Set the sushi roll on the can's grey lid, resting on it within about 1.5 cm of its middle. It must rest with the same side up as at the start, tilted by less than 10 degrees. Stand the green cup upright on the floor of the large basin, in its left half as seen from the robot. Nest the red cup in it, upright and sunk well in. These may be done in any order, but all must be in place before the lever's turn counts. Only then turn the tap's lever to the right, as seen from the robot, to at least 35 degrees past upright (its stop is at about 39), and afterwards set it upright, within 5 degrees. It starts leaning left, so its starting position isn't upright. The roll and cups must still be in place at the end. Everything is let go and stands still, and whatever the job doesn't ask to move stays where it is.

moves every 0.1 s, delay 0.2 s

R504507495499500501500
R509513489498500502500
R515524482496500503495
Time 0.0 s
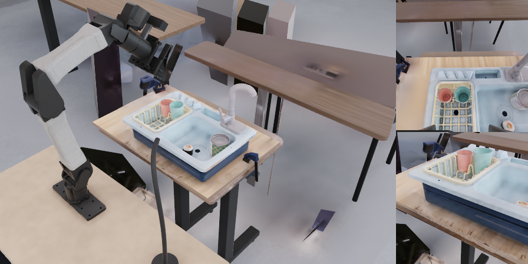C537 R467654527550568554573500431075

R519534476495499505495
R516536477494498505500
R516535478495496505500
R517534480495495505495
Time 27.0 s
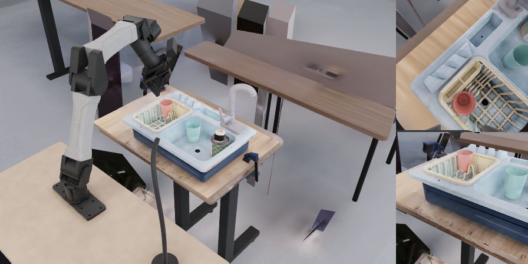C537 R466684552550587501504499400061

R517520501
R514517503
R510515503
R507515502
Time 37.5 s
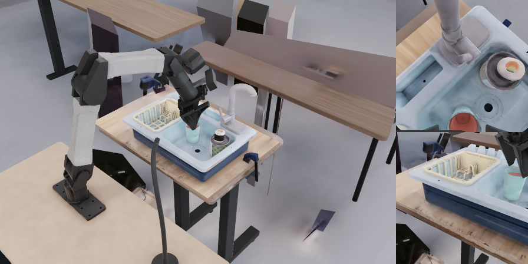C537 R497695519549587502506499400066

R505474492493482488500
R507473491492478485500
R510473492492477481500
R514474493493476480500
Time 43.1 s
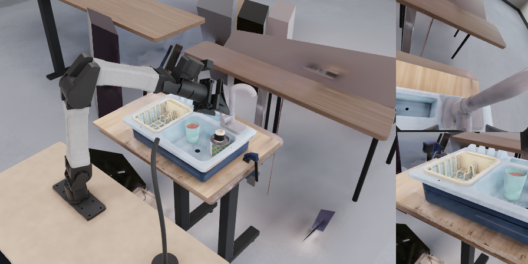C537 R520686520574553542566453441066

R499502500
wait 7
R499501499500500500460
R499501500500500500460
R499501499500500500460
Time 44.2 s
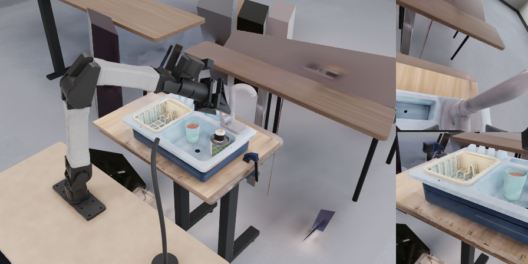C537 R521686520574552542566453441059

R499501499500500500470
R500501499500500500491
R500501499500500500492
R500501499500500500492
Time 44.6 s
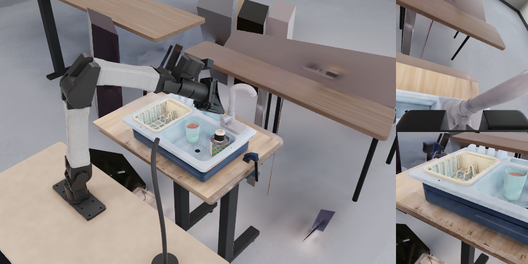C537 R521686521574552542566454441008

R500501499500500500492
R501502498504500505492
R502502497508500509492
R503502496513500515492
R503502496516500519492
R503503496518500521492
R504503495518501521492
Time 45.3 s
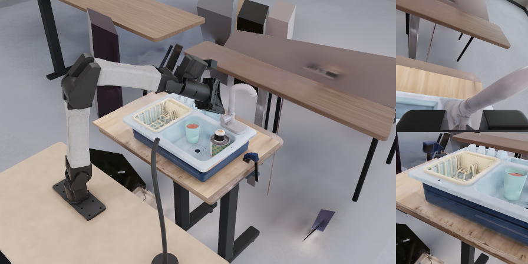C537 R521686520570554547570464438008

R504504495518501521492
R504504495518501521492
R504504495518501521492
R504504495518501521492
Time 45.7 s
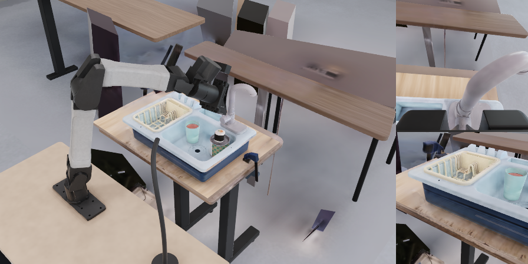C537 R522685519558557558575491434008

R505505495518501521492
R505506495517501522492
R505506495517501521492
R505506495517501521492
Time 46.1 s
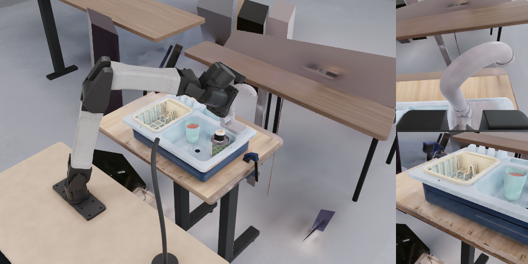C537 R523685518547556569573519435008

R505506495517501521492
R505507495517501521492
R505507496515501519493
R505507496514501517493
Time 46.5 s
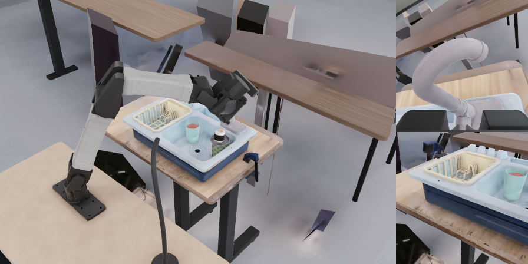C537 R525685517535550579567546441008

R504506497509502512493
R504506497504502508493
R503506498500502504493
R504506497500502503493
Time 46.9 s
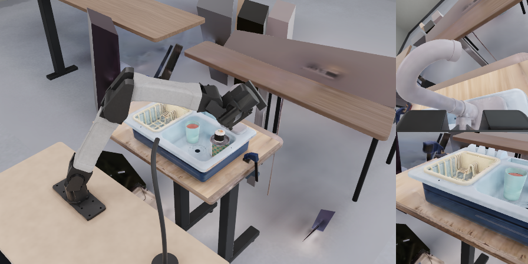C537 R525686516528543586559563449008

R504506497499502503493
R504506498499502503493
R503506498499502503493
R503506498
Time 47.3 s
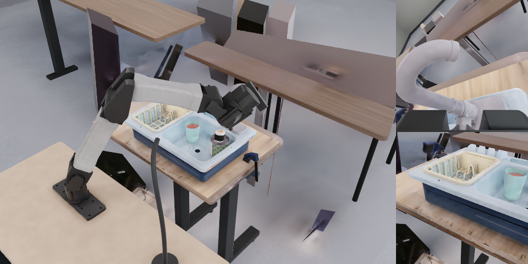C537 R525686516528543586558564450008

R503505498
R503505498
R503505498
R503505498
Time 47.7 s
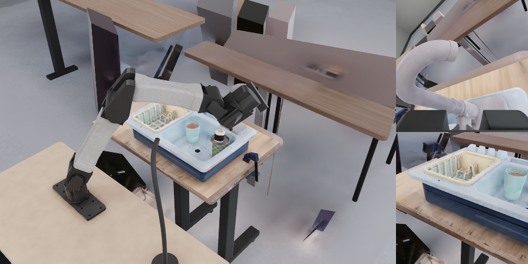C537 R525686516527543586557565450008

R503505498
R502504498
R502505498
R502505498
R502505498
R502504498
R502504498
R502504498
R501503498495501496493
R499503498490501491493
R498502499485501485493
R496501499480502480493
R497501497477502476493
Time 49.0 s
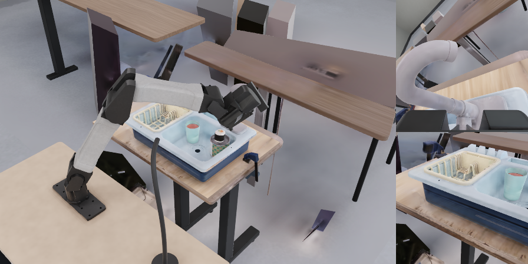C537 R525686516528543586557564449008

R496501497475500475493
R496501498475500475493
R495502498475499475493
R495502498475499475493
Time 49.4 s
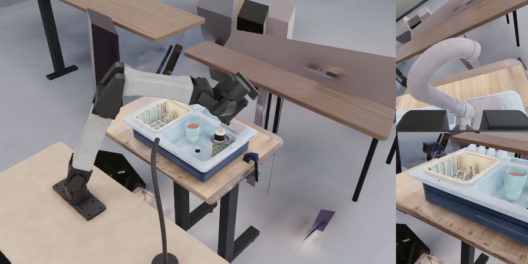C537 R525685517538551577566544438008

R495503498475499476493
R495503498476499478493
R495503498478498480493
R498502497486498488493
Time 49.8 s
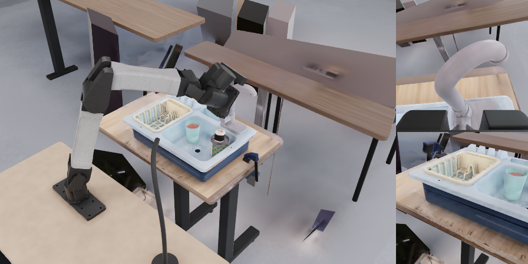C537 R523685518550556566572516432008

R501500497494498496493
R500500499497497499493
R499500500498496499493
R499500500498496499493
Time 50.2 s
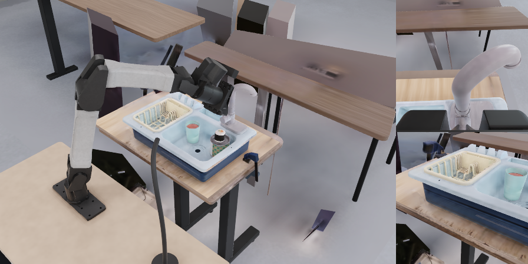C537 R523685519556558559572502431008

R499500500498496498493
R499500500498496498493
R499500500498496498493
R499500500498496498493
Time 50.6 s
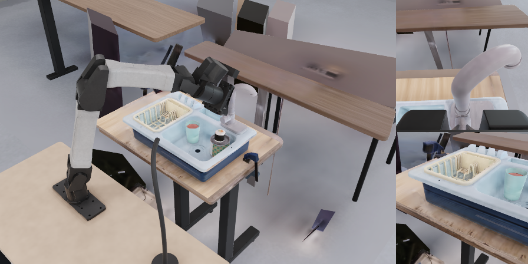C537 R523685519556558559572502431008

R499500500498496498540
R499500500499497498540
R499499500499497499540
R495491503502497499532
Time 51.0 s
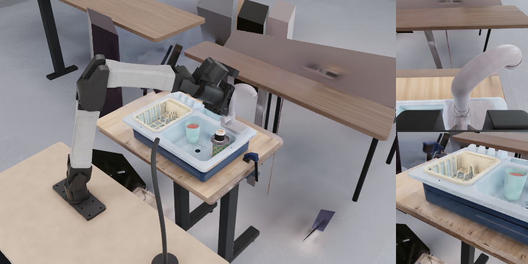C537 R523686518555559559572500431024

R494486505503497498513
R494486505503498499507
R494487505503498499500
R494487505503498499500
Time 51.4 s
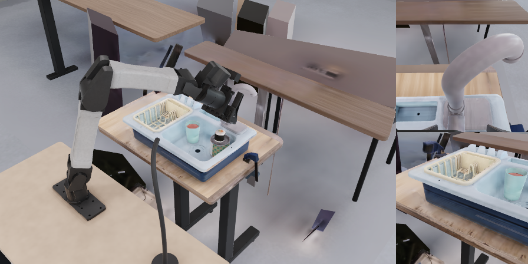C537 R524689517555561557573499431067

R495488504
R496492503
R493494497
R489493491
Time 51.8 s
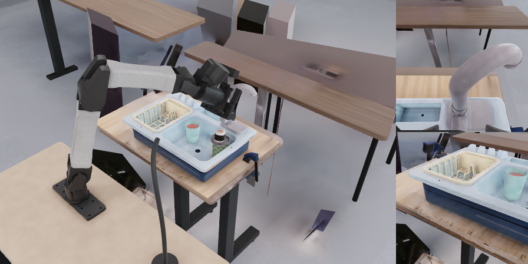C537 R524685518555558560574499433066

R481485481
R474479472
R470478466499501502507
R469480465498501502507
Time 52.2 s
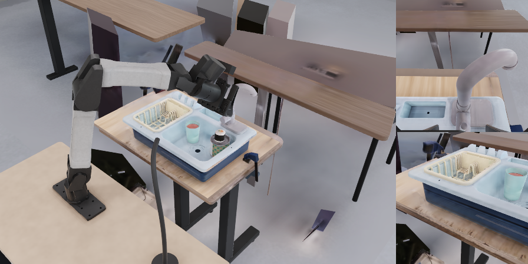C537 R520680516555557561574499433066

R474490472498500503505
R478500479498499505500
R486510487498499506500
R492516493497499506500
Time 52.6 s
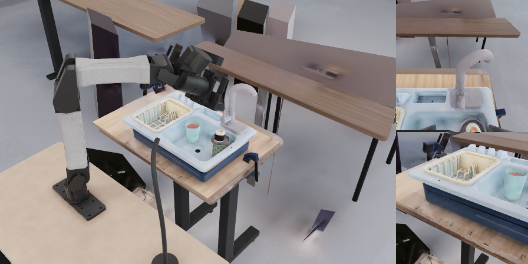C537 R512668506559554560573497432074

R496516496498499505500
R498514497498500504500
R499513497498500503500
R499513497498500503500
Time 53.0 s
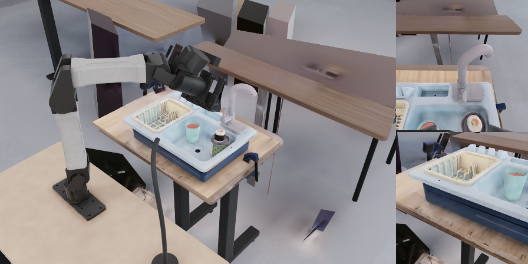C537 R510668504557556561574499432074

R500512497498500503500
R501508497
R502505498
R503505499
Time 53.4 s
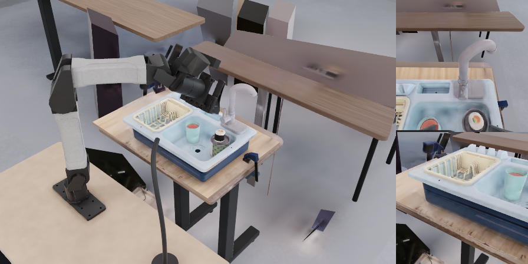C537 R509670504555557560574499433074

R503504500
R502504500
R502502500
hold
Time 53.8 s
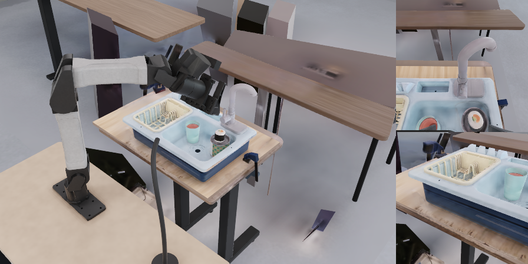C537 R509671504555558560574500433074

hold
hold
hold
hold
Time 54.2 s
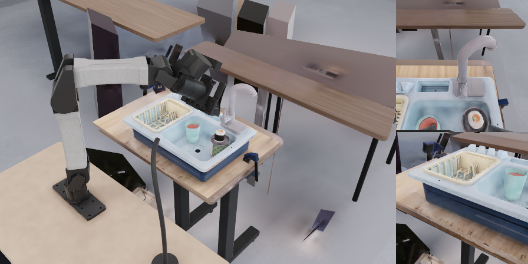C537 R509672504554559560574500433074

hold
hold
hold
hold
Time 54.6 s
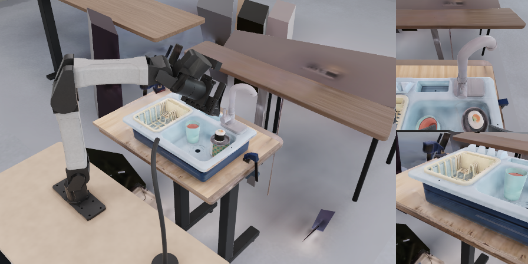C537 R509672504554559560574500433074

hold
hold
hold
hold
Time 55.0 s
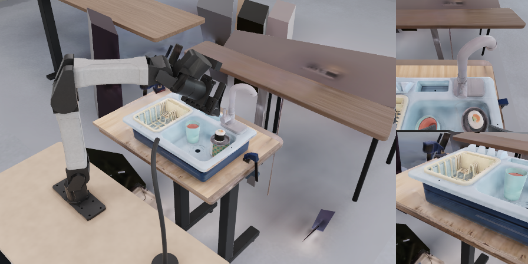C537 R509672504554559560574500433074

done
